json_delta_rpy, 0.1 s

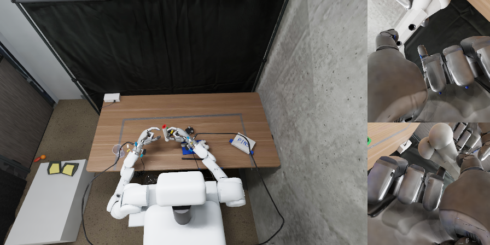R 483 98 197, -6 98 -17, -100 -6 0, 25, tips -61 -146 231, -59 -182 233, -30 -144 134, -9 -147 131, 10 -154 122. L 479 150 227, 6 -100 1, 100 6 0, 42, tips -64 142 225, -63 195 226, -30 153 127, -9 155 123, 10 161 115. Camera -190 -2 1392, 54 -2 -84, -5 -100 -1

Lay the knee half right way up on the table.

{"right": {"grip": 0.00}, "left": {"position": {"x": 1.5, "y": -4.7, "z": -0.3}, "rotation": {"roll": -0.8, "pitch": 0.3, "yaw": 0.5}, "grip": 0.47}}
